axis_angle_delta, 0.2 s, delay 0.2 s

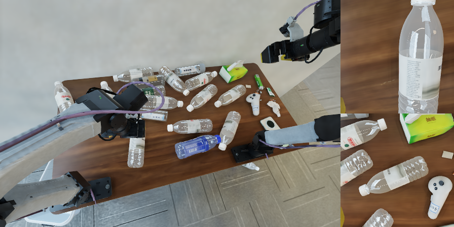R 276 -408 322, 48 1 -88, 0 -100 -1, 94. L 158 180 141, 18 -8 -98, -20 -98 5, 86. Camera -69 145 687, 43 -23 -87, -24 -96 13

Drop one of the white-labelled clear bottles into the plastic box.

left position: -1.6 -1.9 -2.1; rotation: 0.82 0.56 0.09 2.9; gripper: 8.5
